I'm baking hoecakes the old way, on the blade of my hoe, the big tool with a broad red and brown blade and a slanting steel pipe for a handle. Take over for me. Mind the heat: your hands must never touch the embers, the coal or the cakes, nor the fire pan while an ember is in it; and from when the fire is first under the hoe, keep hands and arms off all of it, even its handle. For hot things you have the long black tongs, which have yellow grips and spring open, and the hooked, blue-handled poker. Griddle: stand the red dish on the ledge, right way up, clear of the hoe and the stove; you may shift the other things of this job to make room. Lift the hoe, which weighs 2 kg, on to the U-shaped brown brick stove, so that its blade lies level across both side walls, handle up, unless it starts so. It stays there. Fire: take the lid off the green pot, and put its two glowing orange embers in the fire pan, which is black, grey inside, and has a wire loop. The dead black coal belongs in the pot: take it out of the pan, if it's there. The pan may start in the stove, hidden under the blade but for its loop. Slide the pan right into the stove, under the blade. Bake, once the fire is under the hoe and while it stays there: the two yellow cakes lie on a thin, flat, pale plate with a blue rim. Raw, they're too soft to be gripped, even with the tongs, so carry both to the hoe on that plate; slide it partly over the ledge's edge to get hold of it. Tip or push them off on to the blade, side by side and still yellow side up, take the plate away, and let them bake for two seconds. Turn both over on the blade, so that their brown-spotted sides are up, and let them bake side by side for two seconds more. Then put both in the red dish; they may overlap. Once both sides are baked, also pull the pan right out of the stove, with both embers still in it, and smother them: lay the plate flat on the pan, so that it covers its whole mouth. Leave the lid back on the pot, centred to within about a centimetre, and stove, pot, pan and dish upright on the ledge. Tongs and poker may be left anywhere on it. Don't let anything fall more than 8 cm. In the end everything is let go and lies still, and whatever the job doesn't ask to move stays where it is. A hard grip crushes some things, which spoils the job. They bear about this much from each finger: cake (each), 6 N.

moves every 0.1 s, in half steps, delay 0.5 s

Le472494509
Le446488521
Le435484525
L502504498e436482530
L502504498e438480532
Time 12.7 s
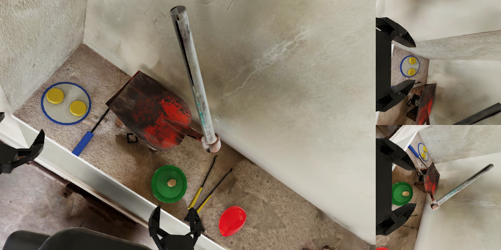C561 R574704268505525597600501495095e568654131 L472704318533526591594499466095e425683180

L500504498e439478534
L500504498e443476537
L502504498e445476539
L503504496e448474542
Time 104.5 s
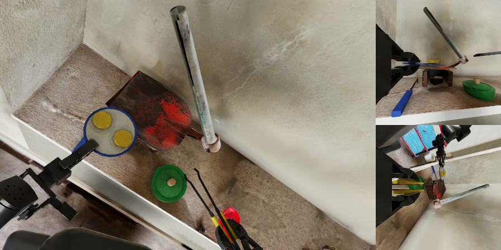C561 R611700251451534580585500552032e623618156 L518717308570502571499600499005e414666279

L516472513485500514496
L511466506485500514496
L511468506487502514496
L511468508487502514496
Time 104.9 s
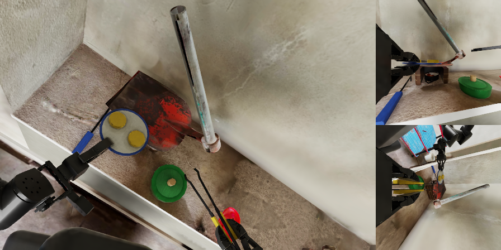C561 R611700251451534580585500552032e623618156 L528719312572514568489599490005e421663285

L511470508487500514496
L511472508490500512496
L509478506490500508496
L507486505
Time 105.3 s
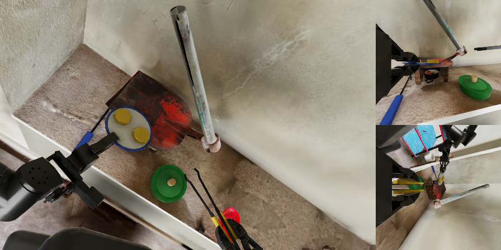C561 R611700251451534580585500552032e623618156 L531716315569530566478595479005e423656290

L506490503
hold
hold
L493500491
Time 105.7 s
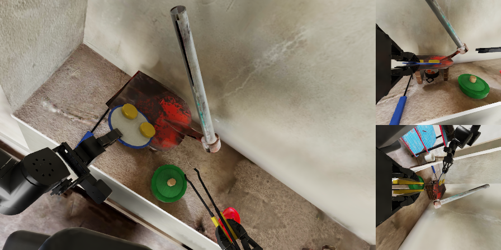C561 R611700251451534580585500552032e623618156 L533711316565543562469590470005e425648293

L486502485502502500496
L479504482
L477504480502500498496
L477502478
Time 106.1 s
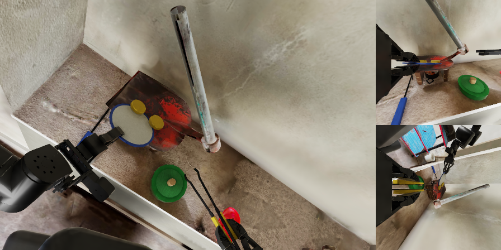C561 R611700251451534580585500552032e623618156 L533710317565544562468590469005e425647293

L474508475500500498496
L474506475
L474508475500500500496
L474506475502500498496
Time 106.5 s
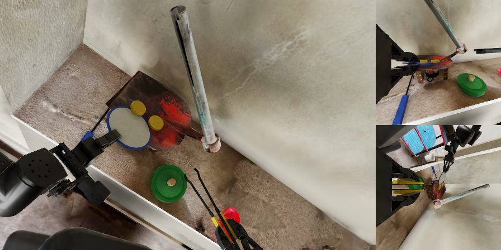C561 R611700251451534580585500552032e623618156 L531710314566543562468590471005e423647293

L472508473503500496496
L476514476508500491496
L481518480512500488496
L480528484515500484496
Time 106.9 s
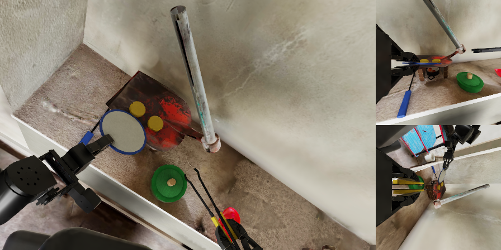C561 R611700251451534580585500552032e623618156 L526710310566541563470591472005e419648291

L482530485518500481496
L474534483520498479496
L471530481520498477496
L448518483513496486496
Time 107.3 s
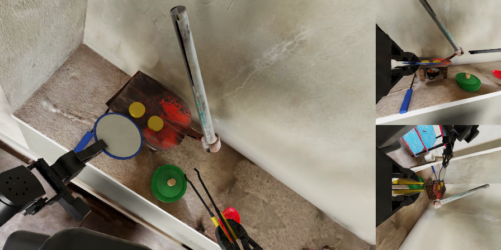C561 R611700251451534580585500552032e623618156 L522710306569533565476594478005e416651288

L431500488505492495496
L429488490505492497496
L435484487503494496496
L441486490500494500496
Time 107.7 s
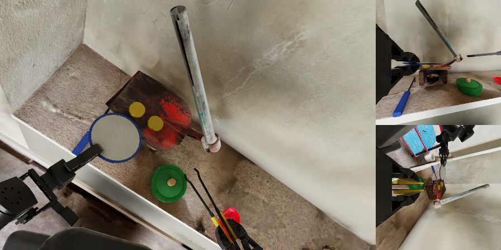C561 R611700251451534580585500552032e623618156 L519713303572510568492599493005e413659282

L451484491500496500496
L470488495
L474492496500498500496
L474490496500496498496
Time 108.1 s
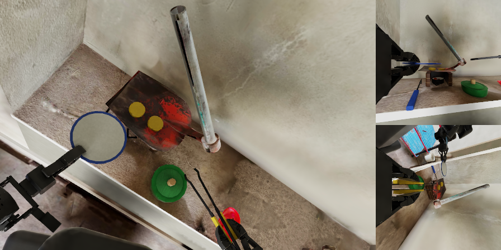C561 R611700251451534580585500552032e623618156 L506712301569502572498600499005e405660276

L474492496
L481496495
L485496495
L490498496
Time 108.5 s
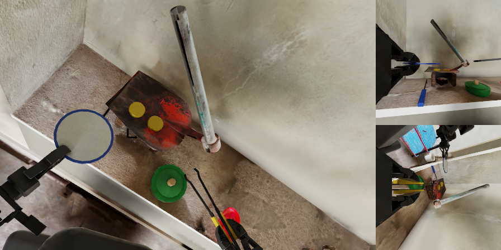C561 R611700251451534580585500552032e623618156 L497709300568501574498600500005e398656271

L490498498500498500496
L488496498
L487496496
L489498496
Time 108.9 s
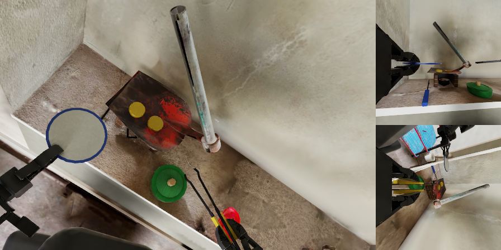C561 R611700251451534580585500552032e623618156 L493707299566501575499600500005e395653269

L494498497
hold
hold
hold
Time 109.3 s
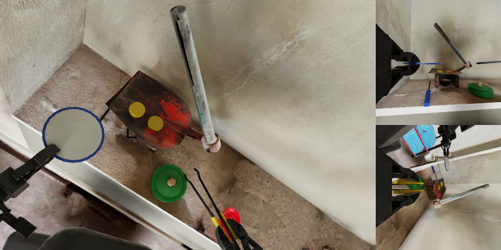C561 R611700251451534580585500552032e623618156 L491706299566500575499600500005e393652268

hold
hold
hold
R482506523498504502514
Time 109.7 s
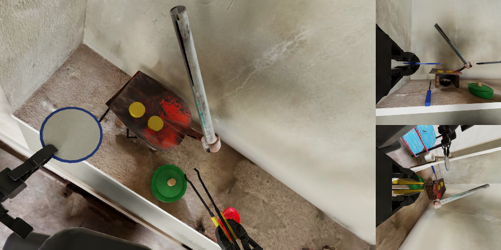C561 R611700251451534580585500552032e623618156 L490706299566500575499600500005e392651267

R464512545498508502508
R446512554501506504505
R446512554501508504500
R451514548499508504500
R451510550499506504500
R450512552500506502500
R451510548502506502500
